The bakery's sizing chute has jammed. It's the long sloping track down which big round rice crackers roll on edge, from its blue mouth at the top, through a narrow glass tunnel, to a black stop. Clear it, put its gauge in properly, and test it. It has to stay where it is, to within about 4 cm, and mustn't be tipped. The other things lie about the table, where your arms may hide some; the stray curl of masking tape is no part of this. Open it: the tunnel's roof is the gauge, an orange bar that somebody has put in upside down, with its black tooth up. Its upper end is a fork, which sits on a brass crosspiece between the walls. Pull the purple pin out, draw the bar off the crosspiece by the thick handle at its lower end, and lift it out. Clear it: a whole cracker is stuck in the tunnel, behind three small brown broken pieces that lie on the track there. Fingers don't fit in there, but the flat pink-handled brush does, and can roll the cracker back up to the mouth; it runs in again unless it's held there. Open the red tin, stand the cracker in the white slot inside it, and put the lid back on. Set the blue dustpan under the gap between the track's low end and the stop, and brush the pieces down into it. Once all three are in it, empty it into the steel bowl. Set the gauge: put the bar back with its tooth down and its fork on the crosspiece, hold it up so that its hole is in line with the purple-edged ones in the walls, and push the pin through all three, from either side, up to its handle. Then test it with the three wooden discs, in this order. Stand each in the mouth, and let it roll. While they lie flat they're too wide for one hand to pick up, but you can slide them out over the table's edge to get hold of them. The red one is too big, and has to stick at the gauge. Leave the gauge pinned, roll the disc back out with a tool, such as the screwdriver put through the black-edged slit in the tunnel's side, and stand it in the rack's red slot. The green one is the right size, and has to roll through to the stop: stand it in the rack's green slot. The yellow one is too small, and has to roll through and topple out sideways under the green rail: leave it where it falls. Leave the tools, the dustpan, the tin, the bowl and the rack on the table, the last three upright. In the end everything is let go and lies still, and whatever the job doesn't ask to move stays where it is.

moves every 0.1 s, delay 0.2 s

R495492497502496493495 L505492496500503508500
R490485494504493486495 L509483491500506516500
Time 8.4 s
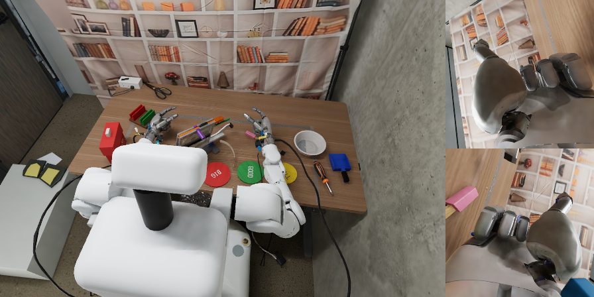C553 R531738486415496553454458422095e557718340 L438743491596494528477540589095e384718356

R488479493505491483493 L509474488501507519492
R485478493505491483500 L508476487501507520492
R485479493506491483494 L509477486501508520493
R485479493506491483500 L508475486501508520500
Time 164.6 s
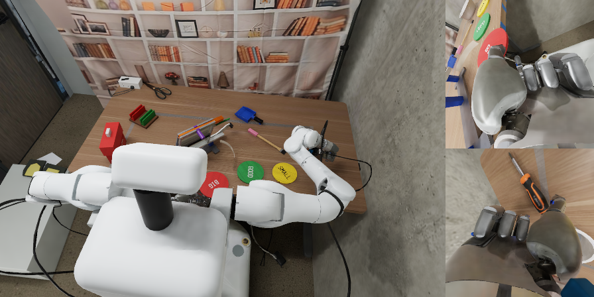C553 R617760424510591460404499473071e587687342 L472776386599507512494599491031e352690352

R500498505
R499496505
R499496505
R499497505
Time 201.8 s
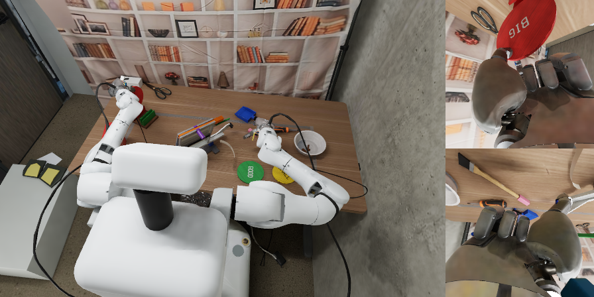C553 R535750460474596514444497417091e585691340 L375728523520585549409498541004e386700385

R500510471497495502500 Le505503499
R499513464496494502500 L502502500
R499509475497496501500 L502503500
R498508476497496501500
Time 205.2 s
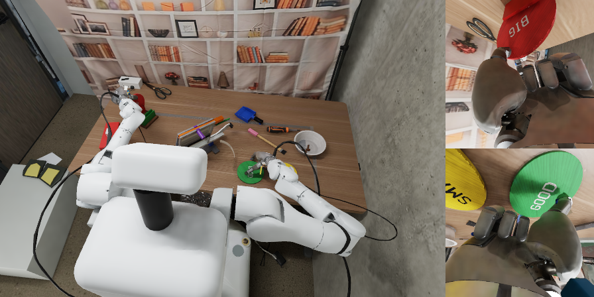C553 R535774428469595495461483409091e588691314 L375740522517584551409494541024e389705382

hold
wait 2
R498500490
R497500481
R496501475e501494481 L499492497
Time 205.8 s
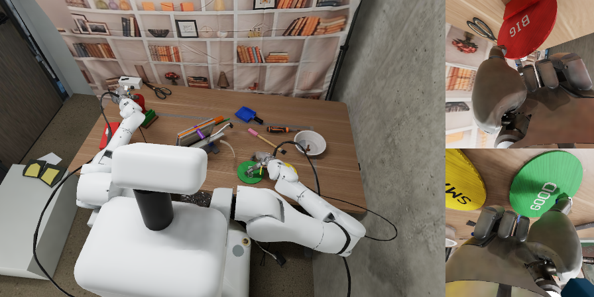C553 R534774427469595495462483409091e588690313 L375740522517584551409494541026e388705382

R497501474e500495480 L497484494
R496502473 L496478492
R497502473 L494478492
R497503473 L494478492
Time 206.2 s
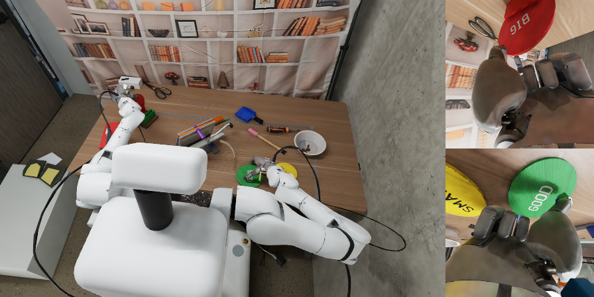C553 R533773418469595496462484409092e588688307 L375735520518585550409495541026e386704381

R497503472e498495478 L494478492
R498503474e496498477 L496486495
R498503477 L497494498
R498504480
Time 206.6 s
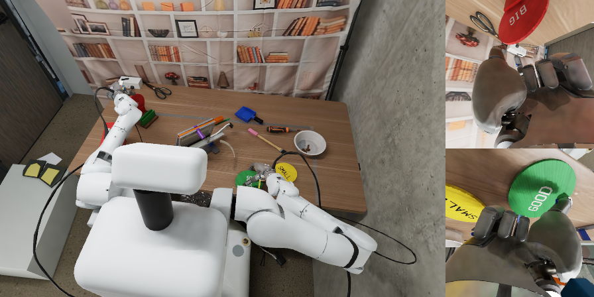C553 R531773409470595497462484409092e589685301 L374728518518584551409494541026e383704380

R499504487
R499504488
R499504488e496502489
R499504487e495503487
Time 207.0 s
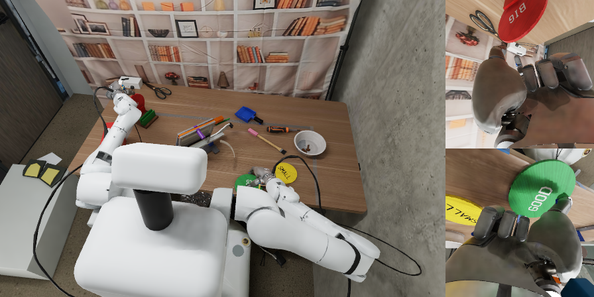C553 R531773405470595496462484409092e588684296 L374728517518584551409494541026e383704379

R499504487
R499504487
R499504488
R499504490
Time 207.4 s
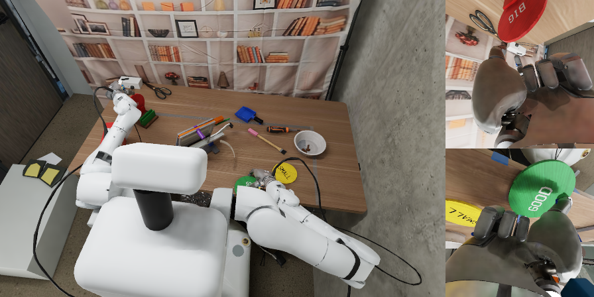C553 R530773402470595497462484409092e587684293 L374728517518584551409494541026e383704379

R500504493
R501504495
R501504495
R501504495
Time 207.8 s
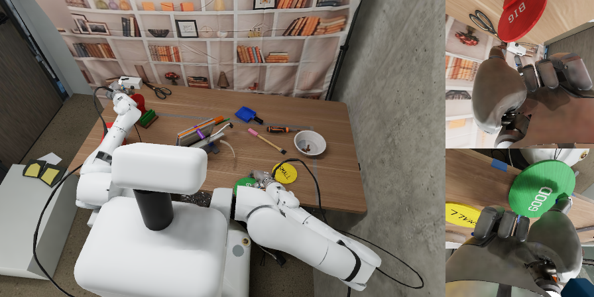C553 R530773400469595496462484409092e587683292 L374728517518584551409494541026e383704379

R501504495
R501504496
R501504496
R501504496
R501504496
R501504496
R501504496
R501504496
R501503496
R501503496
R501504496
R500504497
R500503497
R501501501
R502499505
R502488506
R502476506
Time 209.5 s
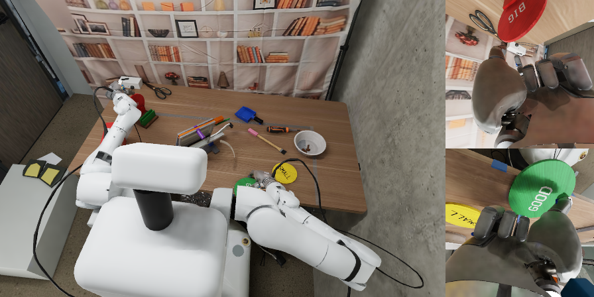C553 R530773400469595495462483409092e587683292 L374728517518584551409494541026e383704379

R502467507
R501466508503501500500
R503476500504506504500
R503484493506510507500
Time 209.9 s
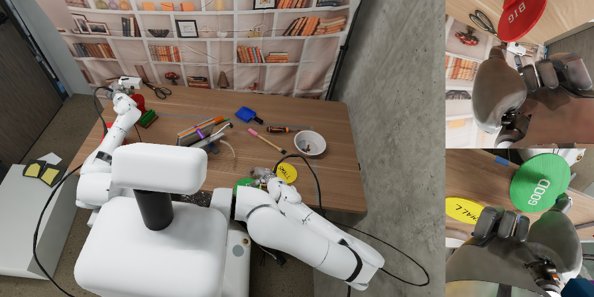C553 R531765401469595494461481410092e586681288 L374728517518584551409494541026e383704379

R504490485506513510493
R504490483506514511493
R505492481506515512491
R504492481506515512495
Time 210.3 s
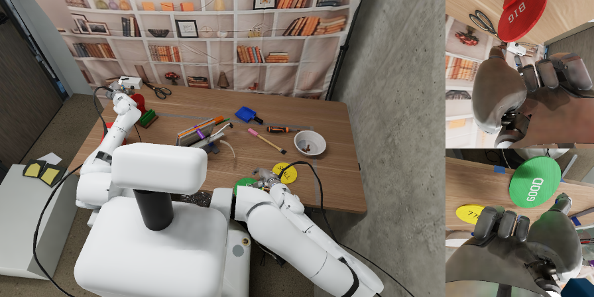C553 R532761395456590506448480417087e579681275 L374728517518584551409494541026e383704379

R503493480505514513492
R503493479505514513494
R504495478504514513491
R502497477503514513494
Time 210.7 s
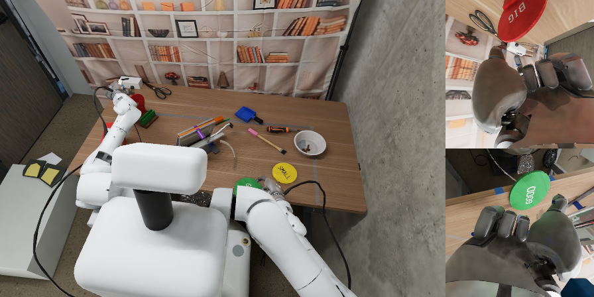C553 R533759387443579523436474428075e567679259 L374728517518584551409494541026e383704379

R501498478503514513490
R500499478503514514493
R499501479501513515490
R499502480500513515493
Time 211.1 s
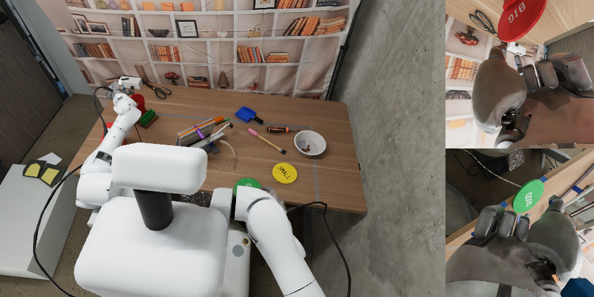C553 R533758378434565538429462440060e555675249 L374728517518584551409494541026e383704379

R499503483499512515490
R499504485499512515493
R499505488498511515491
R498506490497511515495
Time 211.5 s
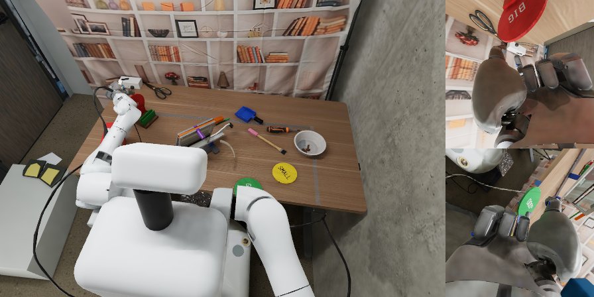C553 R532760370428549549431445454045e547672244 L374728517518584551409494541026e383704379

R499507494496510515495
R499507496495510516500
R500508498495510515500
R500507501495510515500
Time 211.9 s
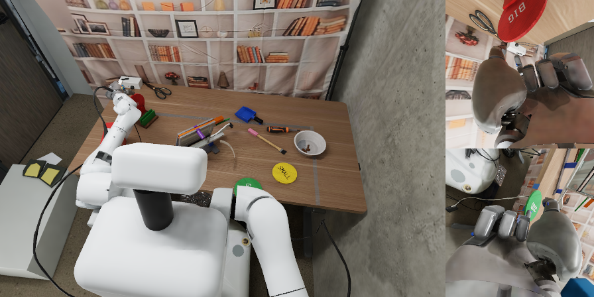C553 R531764366426535557441426468036e542672243 L374728517518584551409494541026e383704379

R501507504495509515500
R502507506495509514500
R505507509495509514500
R505507509494509514500
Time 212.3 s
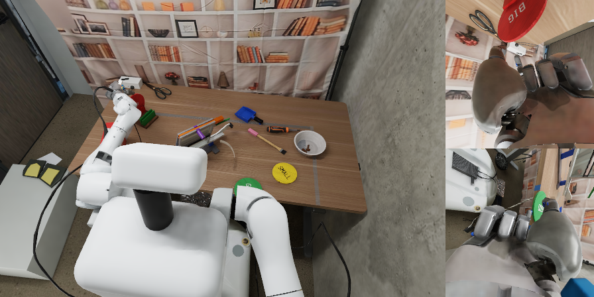C553 R530768365427523565457411483036e539675243 L374728517518584551409494541026e383704379

R507507510494509514500
R507508511493509514500
R508508512494508512500
R508506511495507509500
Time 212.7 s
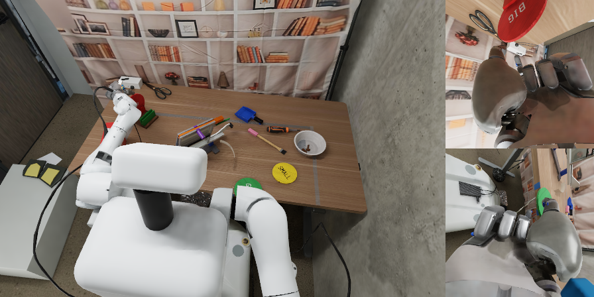C553 R529772368432513572479402498036e538680244 L374728517518584551409494541026e383704379

R508506509496506507500
R507505508496505507500
R508505507496505507500
R508505507496505506500
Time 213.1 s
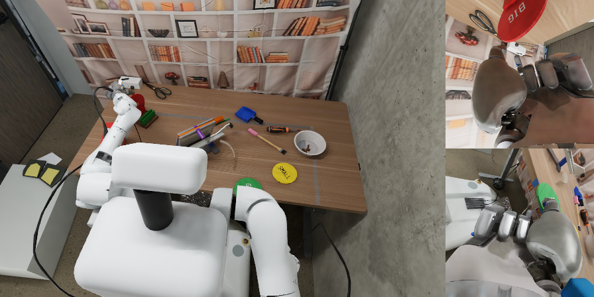C553 R530774370437508577494400506036e537685247 L374728517518584551409494541026e383704379

R508505507496505505500
R507503505498503502500
R506501503
R505500502
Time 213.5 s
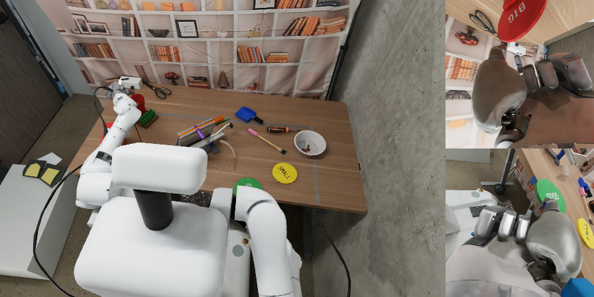C553 R530776372441506580504401511036e537689249 L374728517518584551409494541026e383704379

R505499502
R505499502
R505500502
R504500502
R504500502
R504499502
R504499502
R504500501
R504500501
R504499502
R501500513
R499501525
R496500533
R496500532
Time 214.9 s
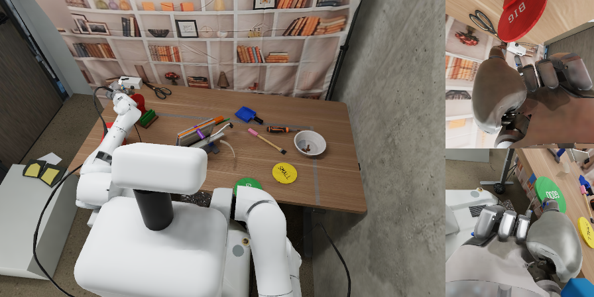C553 R530777376441507581503401511036e537692251 L374728517518584551409494541026e383704379

R498500521
R501499510
R503500502
R504500501500500498466
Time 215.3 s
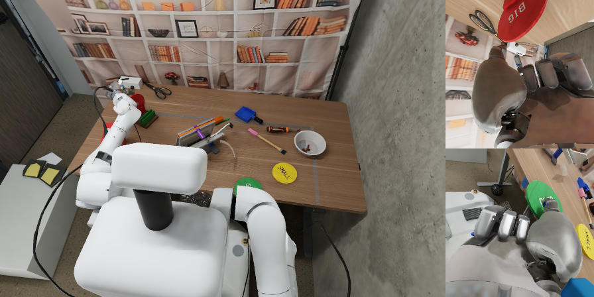C553 R528777384441507581503401511036e537699256 L374728517518584551409494541026e383704379

R504500501500500498466
R504499501500500498493
R504499501
R504500501
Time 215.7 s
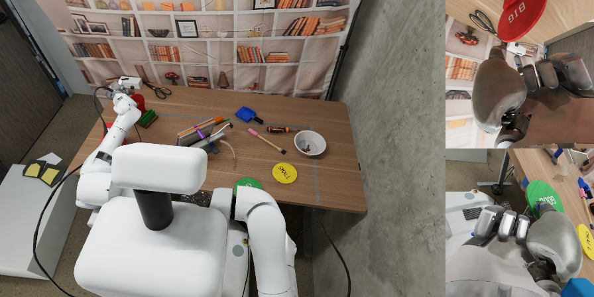C553 R528777384441507580503401511005e537699256 L374728517518584551409494541026e383704379

R504500501
R504490501
R504480502
R504473502
R505472502
R505483501
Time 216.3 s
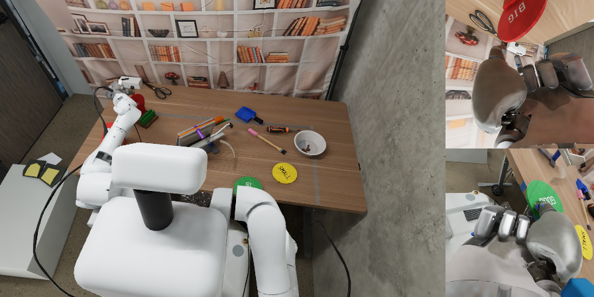C553 R528771384441507580503401511005e537697255 L374728517518584551409494541026e383704379

R505493501
R505499500
R504499501
R504499501
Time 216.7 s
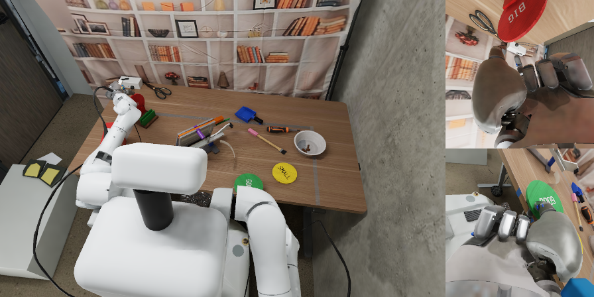C553 R528767384441507580502401511005e538696254 L374728517518584551409494541026e383704379

R504499501
R504499501
R504499501
R503499501
R502500501
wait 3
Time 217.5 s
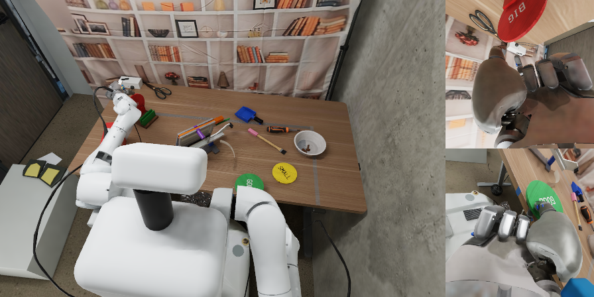C553 R529767384441508580502401511005e539696254 L374728517518584551409494541026e383704379

R490491503502493500498
R479483506503486499498
R472476510505482498498
R470474511505481498498
R468474510506480498498
R469474511507480497498
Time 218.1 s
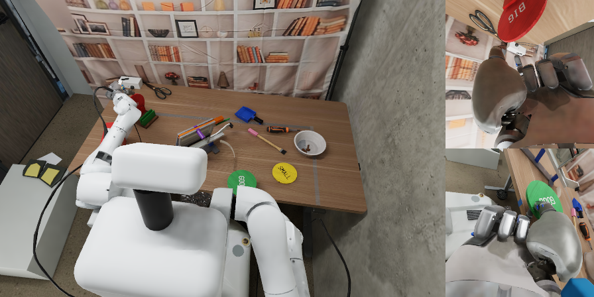C553 R518759386425505566498400506005e547697258 L374728517518584551409494541026e383704379

R469474511508481497498
R468473512509481498498
R467474511510481499498
R467474511510482499498
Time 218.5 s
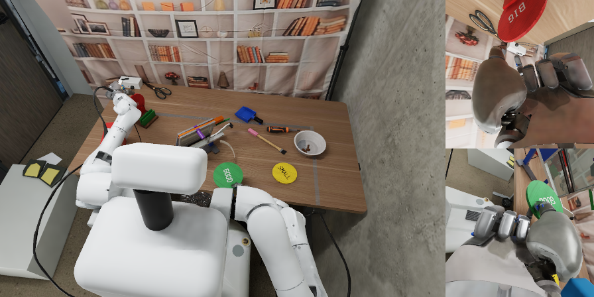C553 R506750390410503543494400495005e558699267 L374728517518584551409494541026e383704379

R467474511511483498498
R466473511512483498498
R466474511513483499498
R467474511514484499498
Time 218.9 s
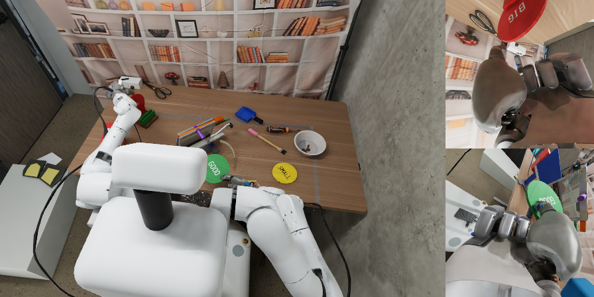C553 R494740395402501521495403478005e567702279 L374728517518584551409494541026e383704379

R468475511514485499498
R467474511514485498498
R468475511515486498498
R468475511517487498498e506507533
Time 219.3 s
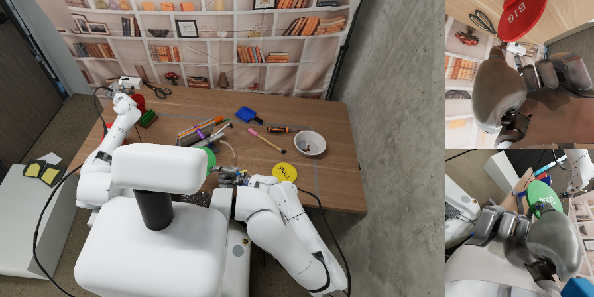C553 R482730399400502499499409459005e572705291 L374728517518584551409494541026e383704379

R469476510516488498498
R469476509516488498498
R471477509517488497498
R471479508517489497498
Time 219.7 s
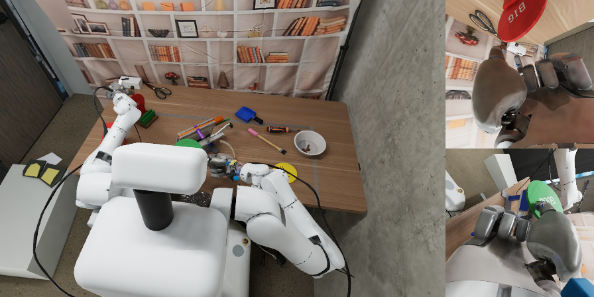C553 R470721404402508484503421439005e574707305 L374728517518584551409494541026e383704379

R473481509517490496498
R473482508517490496498
R475483508518491495498
R476484507518492495498
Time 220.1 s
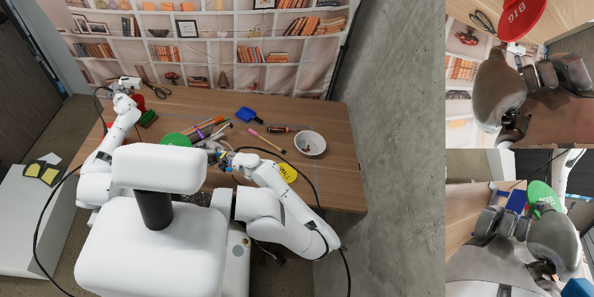C553 R460713409405519474509438422005e575708318 L374728517518584551409494541026e383704379

R478485506517492494498
R479486506517493493498
R480487507517494493498
R480487505517493492498
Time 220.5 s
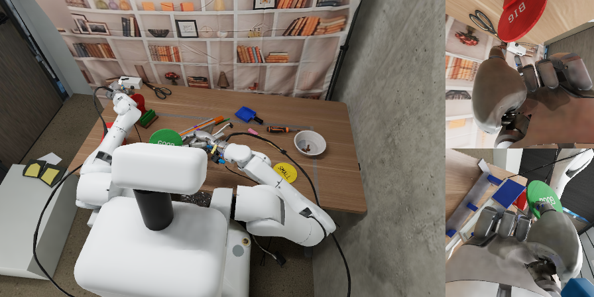C553 R452708413410535473512459410005e574708329 L374728517518584551409494541026e383704379

R482489504517494491498
R483489505517495491498
R483491502516494491498
R485492502516494490498
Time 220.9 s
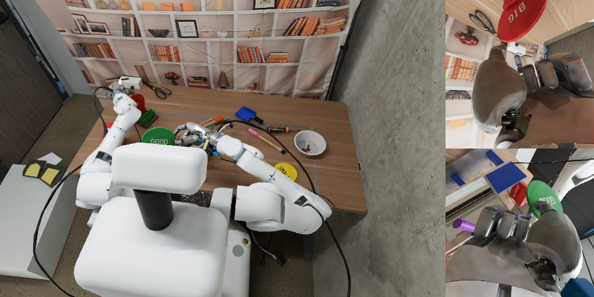C553 R446703416418552478514481403005e574706341 L374728517518584551409494541026e383704379

R487494502516495489498
R487495502515496488498
R489497501514496487498
R490497500515496487498
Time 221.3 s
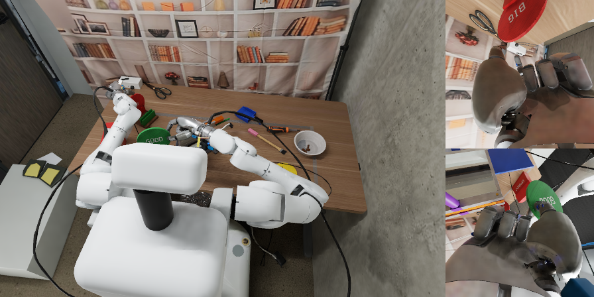C553 R441701418428569487518501402005e572702351 L374728517518584551409494541026e383704379

R491498500514496486498
R491500499513496486498
R493500500513496485498
R495503499513497485498
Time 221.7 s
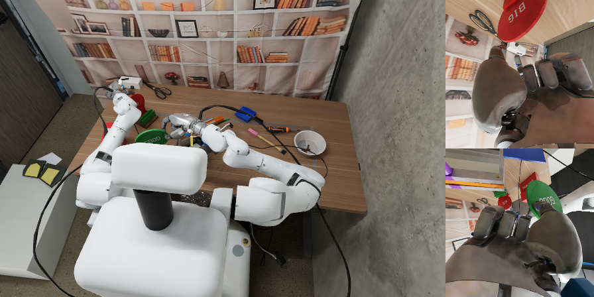C553 R438699420443582501524518405005e570695362 L374728517518584551409494541026e383704379

R496503499512497484498
R496505497511497483498
R497505498511497483498
R498507498510497483498
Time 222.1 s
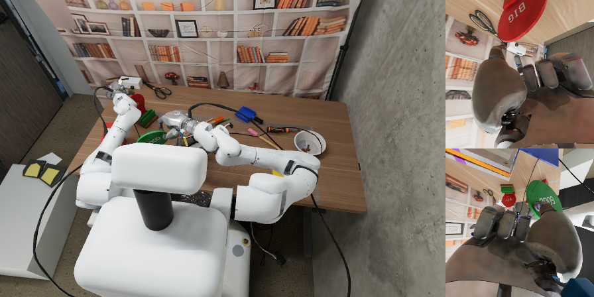C553 R437700421463591515533529410005e567687373 L374728517518584551409494541026e383704379

R500509499510497482498
R502508500510498482498
R503509499509499481498
R503510500509499481498
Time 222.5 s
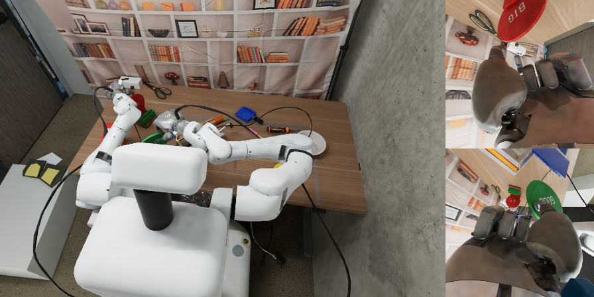C553 R436702420484595529543533416005e560675384 L374728517518584551409494541026e383704379

R503510501509498481498
R505510502508499481498
R504505502505500489498
R502502503502500496498
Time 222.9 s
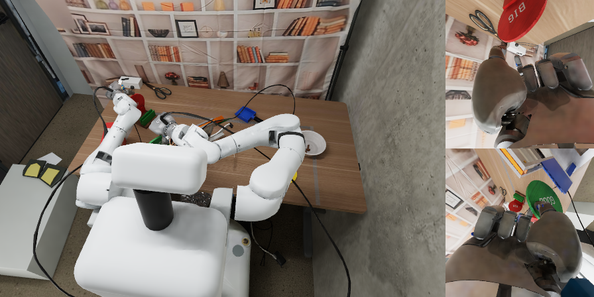C553 R437705419508591540554530421005e551663392 L374728517518584551409494541026e383704379

R502502503
R501501502
hold
hold
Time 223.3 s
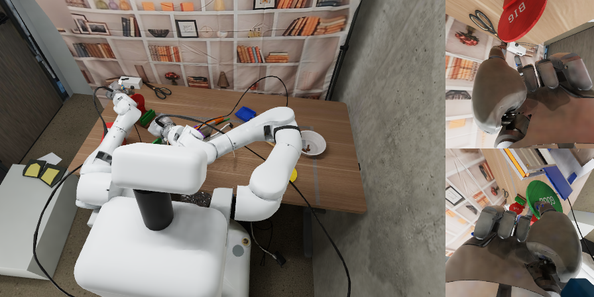C553 R437706419511590541555529422005e547659394 L374728517518584551409494541026e383704379

R500509498
R500517495499500500498
R499526494
R497527497
R496527498e498524495
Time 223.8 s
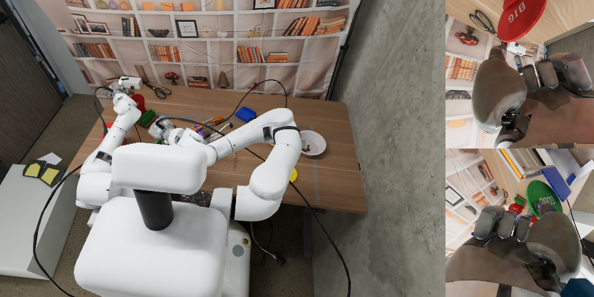C553 R437710419511590541555529422005e547662394 L374728517518584551409494541026e383704379

R497530497e499526494
R501536494496500497498
R503540490494500496497
R505540488493500495497
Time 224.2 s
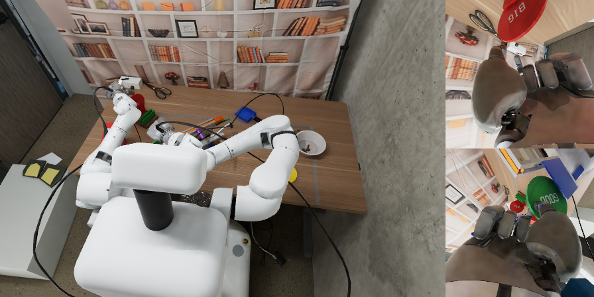C553 R433711421506588546553537423005e546667393 L374728517518584551409494541026e383704379

R506540487493500494497
R506540487493500493526
R507540486493500493526
R508539486492500493518
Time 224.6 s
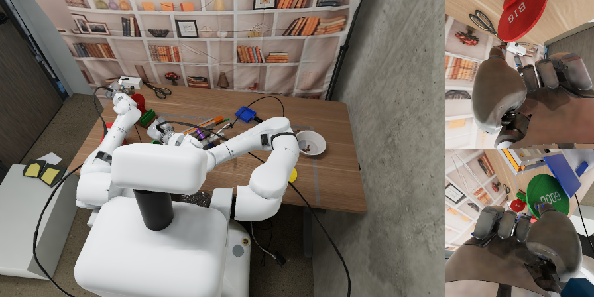C553 R433711422505588547552538424009e546669392 L374728517518584551409494541026e383704379

R504513495497500498500
R504513495497500498500
R505513494497500497500
R505513494497500497500
